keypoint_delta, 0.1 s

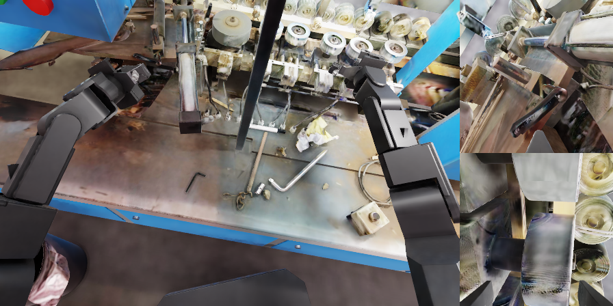R 458 522 606, 17 22 96, 5 -97 22, 56. L -176 446 436, 34 26 90, 53 74 -41, 0. Camera 766, 8 89 44, 100 -9 0

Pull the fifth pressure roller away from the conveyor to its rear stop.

R498494472497501502496491501 L500500500
